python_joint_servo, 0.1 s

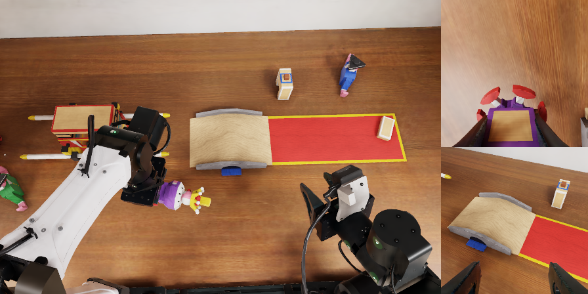R joints 23 19 25 -31 0 0, 211 -158 215, 83 35 -43, 39 -92 0, 51. L joints -18 88 59 -62 0 -93, 237 178 96, -5 0 -100, 97 -23 -4, 31. Camera 66 30 793, 36 -1 -93, -3 -100 0
right.servo_j([0.404, 0.328, 0.437, -0.546, 0.006, -0.001])
right.gripper.move(0.051)
left.servo_j([-0.308, 1.532, 1.029, -1.088, 0.004, -1.628])
left.gripper.move(0.031)

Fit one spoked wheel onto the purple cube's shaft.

left.servo_j([-0.599, 1.588, 1.094, -1.070, -0.023, -1.723])
left.gripper.move(0.000)
